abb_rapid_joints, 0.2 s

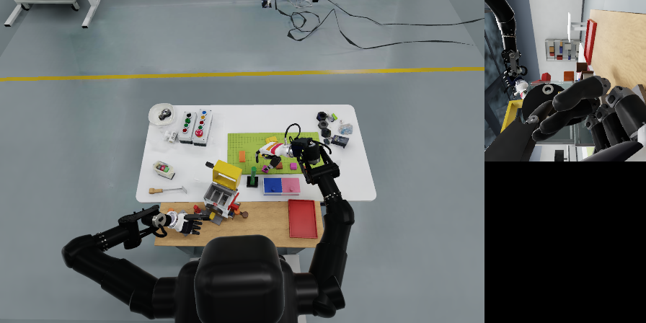R joints 69 -21 38 43 -113 43 36, 495 -110 204, -50 57 -65, 75 66 1, 40, tips -71 107 181, -80 174 201, -69 120 145, -87 120 134, -108 124 126. L joints -64 59 5 -111 -25 15 33, 286 120 123, 27 -96 -1, -1 0 -100, 31, tips -1 139 171, 4 195 183, 17 143 132, 32 153 122, 53 161 116. Camera 17 -17 1193, 45 -1 -89, -1 -100 0
T_ROB_R: MoveAbsJ [69.4,-20.8,38.3,43.2,-113.0,42.9,36.0], vmax, fine, tool0;
T_ROB_R: g_MoveTo 39.9;
T_ROB_R: Set_thumb [-71.4,106.8,181.4];
T_ROB_R: Set_index [-80.2,174.5,200.7];
T_ROB_R: Set_middle [-69.1,119.9,144.6];
T_ROB_R: Set_ring [-87.2,119.6,134.3];
T_ROB_R: Set_little [-107.9,124.0,126.4];
T_ROB_L: MoveAbsJ [-63.5,59.1,5.3,-111.4,-24.9,15.1,33.0], vmax, fine, tool0;
T_ROB_L: g_MoveTo 31.2;
T_ROB_L: Set_thumb [-0.7,139.4,171.1];
T_ROB_L: Set_index [4.4,194.9,183.3];
T_ROB_L: Set_middle [16.6,143.5,131.7];
T_ROB_L: Set_ring [32.3,152.7,122.2];
T_ROB_L: Set_little [53.1,161.1,115.9];

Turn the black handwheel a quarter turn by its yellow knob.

T_ROB_R: g_MoveTo 37.3;
T_ROB_R: Set_thumb [-71.4,106.6,181.4];
T_ROB_R: Set_index [-80.1,174.7,200.7];
T_ROB_L: MoveAbsJ [-64.0,56.3,4.7,-111.2,-25.6,17.3,32.3], vmax, fine, tool0;
T_ROB_L: g_MoveTo 35.7;
T_ROB_L: Set_thumb [-0.7,140.2,170.9];
T_ROB_L: Set_index [4.4,194.8,183.3];
